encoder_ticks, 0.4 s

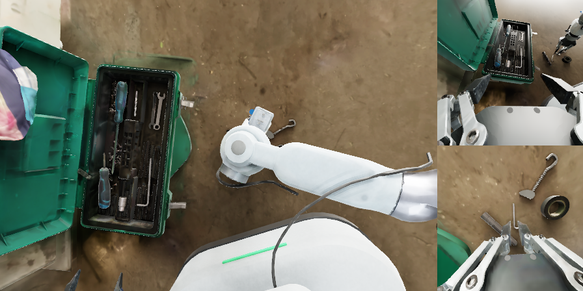R joints -48 65 -31 90 117 11 75, 280 -73 48, 1 0 -100, -73 -69 -1, 16. L joints 154 -67 -62 -124 -26 -11 23, 127 332 294, 72 -26 -64, -34 -94 0, 101. Camera 284 -100 849, 4 14 -99, -34 -93 -15
1499,2791,1700,3072,3378,2176,2897,16,3795,1288,1348,637,1753,1922,2315,101

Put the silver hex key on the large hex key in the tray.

1500,2811,1683,3001,3383,2167,2847,17,3795,1288,1348,637,1753,1922,2315,101
